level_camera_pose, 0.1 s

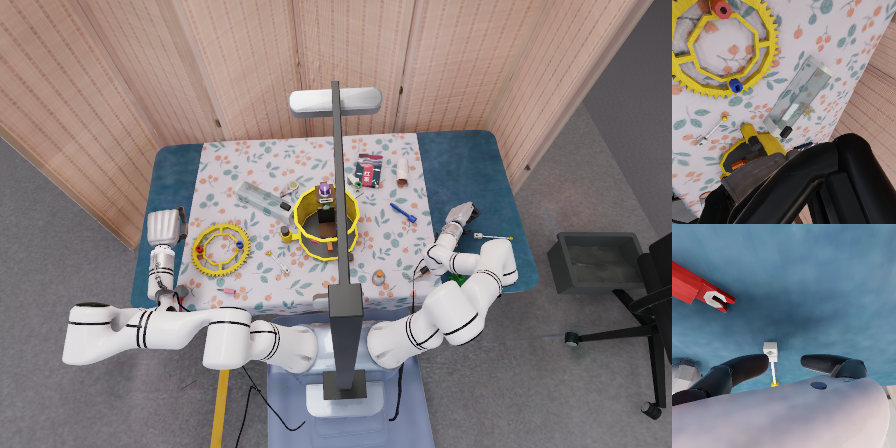R 452 1202 637, 50 86 -5, 10 0 100, 29, tips -8 97 120, -22 121 148, -26 82 95, -39 82 75, -57 86 66. L -459 985 538, 41 75 52, -16 -51 85, 0, tips 11 98 103, 37 112 135, 39 81 90, 54 82 79, 65 87 60. Camera 1245, -1 88 48, 100 2 0
R613800409550586495510500600029t500500500i500500500m500500500r500500500l500500500 L385746384541575552484449585000t500500500i500500500m500500500r500500500l500500500

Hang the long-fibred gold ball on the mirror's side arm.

R614801408550587496510499600035i500499500 Li500499500
